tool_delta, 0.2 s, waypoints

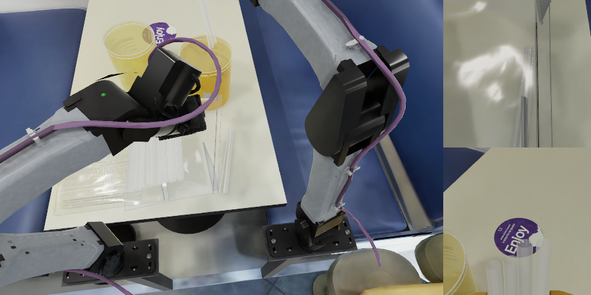R -53 323 617, -53 39 76, 82 1 57, 21. L -61 480 346, 27 78 57, 94 -33 0, 2. Camera 696, 0 87 50, 100 0 0

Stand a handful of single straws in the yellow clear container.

R524496518502511498499 L499502497497500501498
